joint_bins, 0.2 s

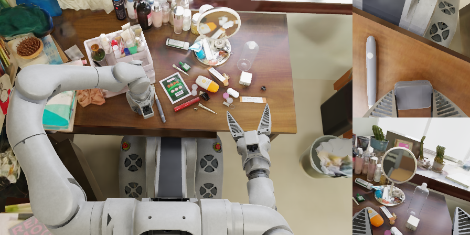R joints -154 18 3 -167 -28 -18 26, 368 -258 275, 94 0 -34, 11 -95 30, 119. L joints -12 32 130 -101 6 2 -53, 468 120 32, 7 3 -100, -39 92 0, 51. Camera -13 -10 1306, 32 -1 -95, 1 -100 1

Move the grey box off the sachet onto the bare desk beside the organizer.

128 128 128 128 128 128 128 253 131 126 129 131 129 128 130 98
